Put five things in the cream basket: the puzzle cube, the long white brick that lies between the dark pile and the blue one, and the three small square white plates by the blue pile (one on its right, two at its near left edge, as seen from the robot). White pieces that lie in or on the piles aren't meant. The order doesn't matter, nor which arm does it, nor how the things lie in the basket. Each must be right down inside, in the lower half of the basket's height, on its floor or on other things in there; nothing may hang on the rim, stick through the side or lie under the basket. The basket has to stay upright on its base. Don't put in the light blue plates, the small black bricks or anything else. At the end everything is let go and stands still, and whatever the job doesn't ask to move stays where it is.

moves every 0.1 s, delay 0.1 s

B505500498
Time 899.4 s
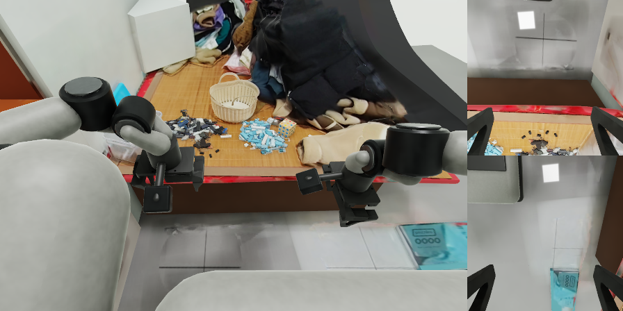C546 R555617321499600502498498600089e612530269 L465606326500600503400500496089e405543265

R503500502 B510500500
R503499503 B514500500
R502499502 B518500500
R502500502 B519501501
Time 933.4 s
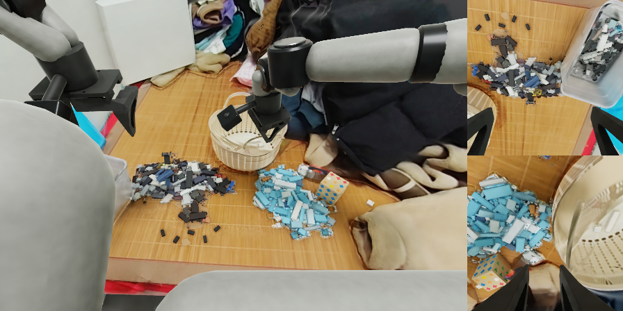C545 R521599361508599510467493594027e582523304 L446567330500600503400500495089e413512258

R512532449494502504500
R511533450494502504500
R511534450494503504500
R509536460495503503495
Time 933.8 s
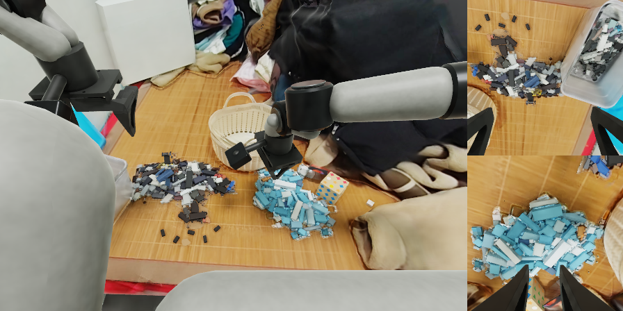C545 R524611341502600504469497595027e591528300 L446567330500600503400500495089e413512258

R507537471496502502495
R504536484498501501494
R504535491
R502527497
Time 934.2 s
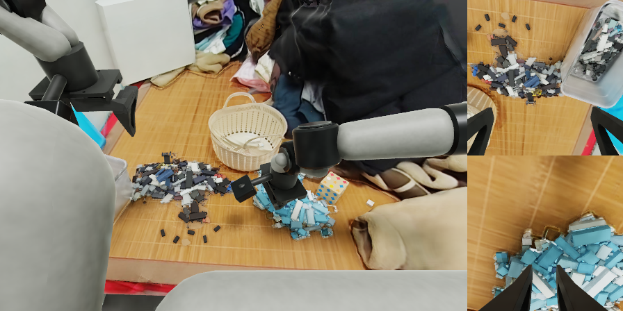C545 R526625330498600500470500596020e595536299 L446567330500600503400500495089e413512258

R501522498
R500517499
R501516499
R501513499
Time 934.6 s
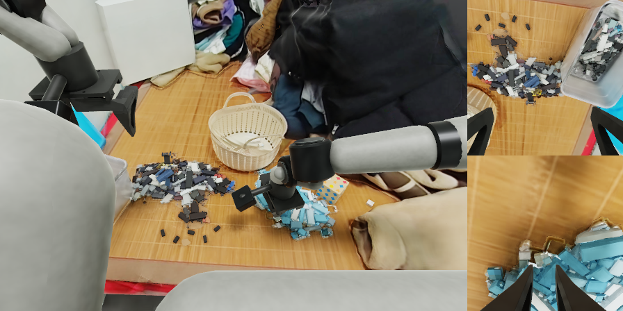C545 R526632330499600500471500596020e594541299 L446567330500600503400500495089e413512258

R500511499
R500509499
R501508499
R501506499
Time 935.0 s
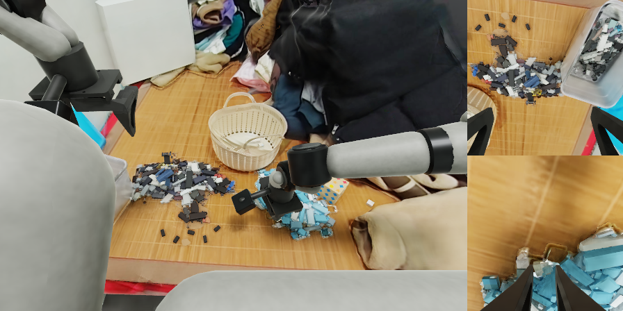C545 R526635330499600500471500596020e594543300 L446567330500600503400500495089e413512258

R501504499
R501503499
R501503499
R501503499
R501503499
R501502500
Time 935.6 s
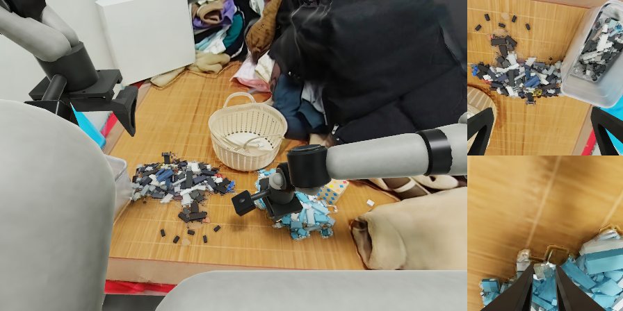C545 R526636330499600500471500596020e594544300 L446567330500600503400500495089e413512258

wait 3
R500503499
R500504499
R500504499
R500504500
R500503500
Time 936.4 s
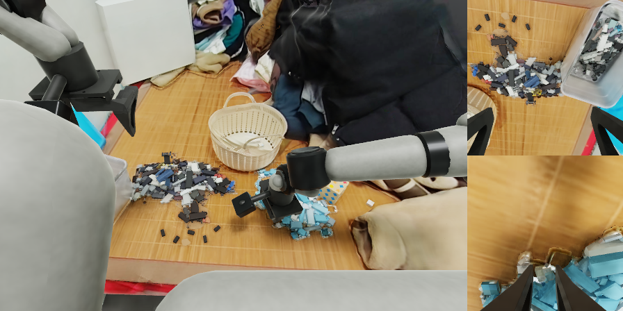C545 R526637330499600499471500596020e594544300 L446567330500600503400500495089e413512258

R500503499
R500502500
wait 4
R500502500
R500503500
R500504500
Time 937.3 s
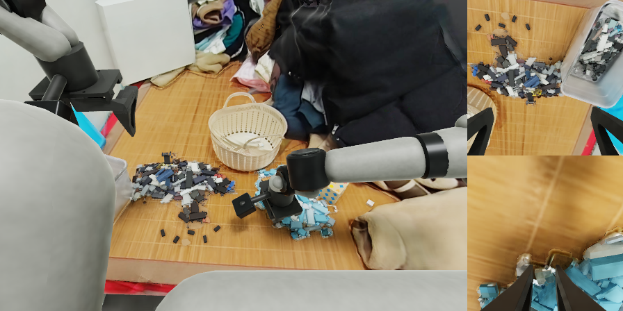C545 R527638330499600500471500596020e593545300 L446567330500600503400500495089e413512258

R500504500
R500504499
R500503500
R500502500
